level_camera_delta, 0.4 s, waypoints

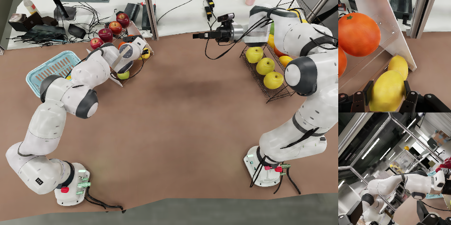R 117 729 725, -98 -12 -16, -20 72 66, 89. L -214 1045 895, 5 77 63, 99 -10 5, 57. Camera 1158, -2 92 40, 100 2 0

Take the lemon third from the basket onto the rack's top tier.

R492516491482508511499 L578380420490477458459
